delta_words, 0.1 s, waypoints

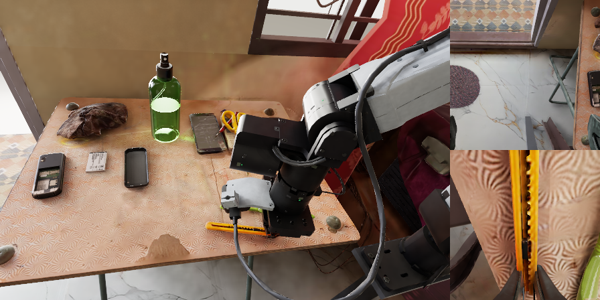R 137 385 221, -1 100 -3, 2 3 100, 10. L -488 94 243, -11 89 45, 96 -1 26, 98. Camera 402, 9 68 73, 99 -14 0

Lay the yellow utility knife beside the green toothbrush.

R left 1 down 3 away 3 tipaway 1 ccw 1 close 10
